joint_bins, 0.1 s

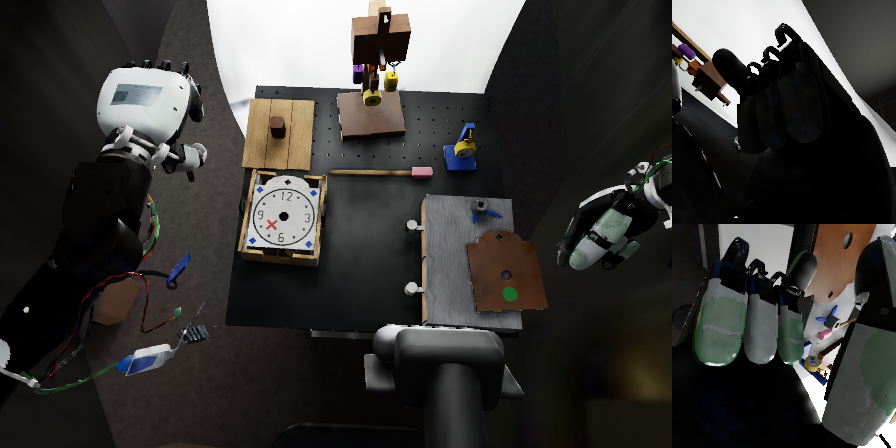R joints -31 -59 102 42 -69 -48, 343 -277 96, -41 89 -20, -28 9 96, 32, tips 40 100 69, 43 46 77, 23 76 1, 39 72 -12, 53 71 -25. L joints 0 -19 37 -93 -25 155, 444 293 248, 36 -55 -75, 92 10 37, 29, tips 33 -100 76, 36 -48 83, 15 -76 10, 30 -76 -4, 44 -76 -15. Camera 114 81 784, 36 2 -93, 6 -100 0

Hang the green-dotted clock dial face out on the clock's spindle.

116 116 147 142 121 123 81 128 128 128 128 128 128 128 128 128 128 128 128 128 128 128 128 128 128 128 128 128 90 128 128 128 128 128 128 128 128 128 128 128 128 128 128 128
